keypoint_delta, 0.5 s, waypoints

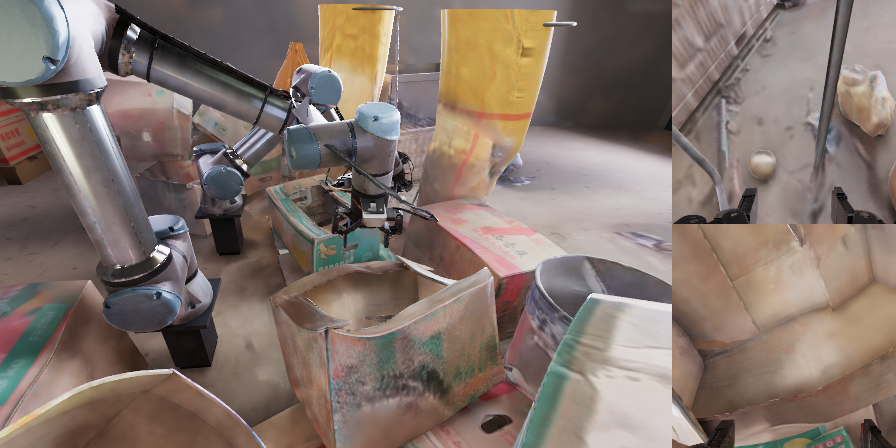R 67 442 619, -1 98 20, -100 -1 0, 88. L 308 661 1383, 39 76 52, 66 16 -74, 55. Camera 803, 0 53 85, 100 0 0

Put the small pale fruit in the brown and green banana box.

R500500500500500500500500500 L505613571505479532520458526
